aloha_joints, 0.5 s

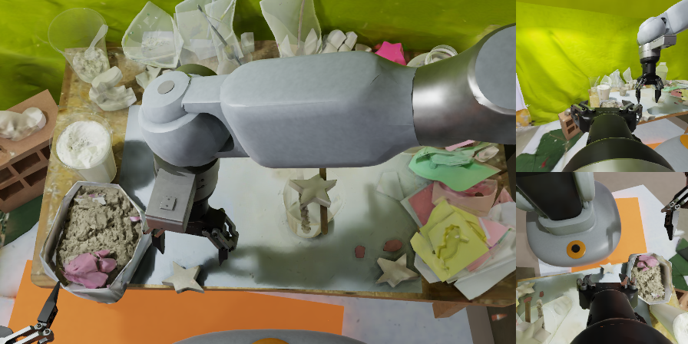R joints 28 86 -85 86 19 5 -65, 337 105 70, -25 5 -97, 21 98 0, 81. L joints 122 -81 -65 -124 -26 -2 37, 304 320 135, 93 -26 -25, -27 -96 0, 102. Camera 101 16 961, 38 -1 -93, -2 -100 0
[2.132, -1.414, -1.134, -2.171, -0.452, -0.041, 0.652, 1.00, 0.487, 1.501, -1.490, 1.493, 0.333, 0.093, -1.138, 0.80]

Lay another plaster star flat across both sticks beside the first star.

[2.132, -1.414, -1.134, -2.171, -0.452, -0.041, 0.652, 1.00, 0.406, 1.518, -1.445, 1.469, 0.276, 0.051, -1.159, 0.81]
